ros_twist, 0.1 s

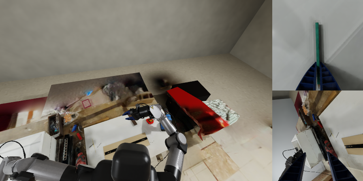R 456 72 347, 0 84 -54, -16 -54 -83, 44. L 53 821 121, 13 35 -93, 94 -34 0, 6. Camera -51 -37 1229, 69 3 -73, 8 -100 3

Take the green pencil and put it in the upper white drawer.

right_twist: {linear: {x: 0.000, y: 0.000, z: 0.000}, angular: {x: 0.00, y: 0.00, z: 0.00}}
right_gripper: {position: 0.045}
left_twist: {linear: {x: -0.002, y: 0.009, z: 0.004}, angular: {x: 0.07, y: 0.02, z: 0.00}}
left_gripper: {position: 0.037}
